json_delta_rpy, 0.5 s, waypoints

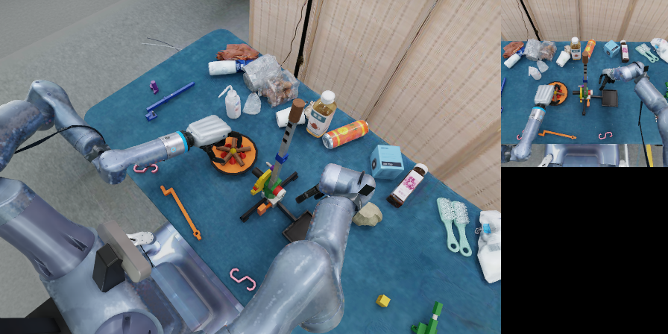R 495 -106 101, -49 55 -68, 81 -1 -59, 61, tips -11 88 128, -22 138 145, -24 79 88, -41 80 80, -57 82 66. L 423 125 134, 18 -51 -84, 98 -1 21, 53, tips 2 92 128, 19 135 151, 19 78 80, 37 82 73, 54 83 64. Camera 181 -221 850, 32 34 -89, 73 -68 0

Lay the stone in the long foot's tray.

{"right": {"position": {"x": 23.7, "y": -24.7, "z": -3.2}, "rotation": {"roll": -8.5, "pitch": -7.9, "yaw": 7.2}, "grip": 0.77, "thumb": {"thumb_x": -0.4, "thumb_y": -1.6, "thumb_z": 1.8}, "index": {"index_x": 0.1, "index_y": 2.6, "index_z": 0.0}, "ring": {"ring_x": 0.1, "ring_y": 0.0, "ring_z": -0.1}}, "left": {"position": {"x": -25.8, "y": 72.2, "z": 12.9}, "rotation": {"roll": 0.4, "pitch": -8.1, "yaw": 2.1}, "grip": 0.64}}
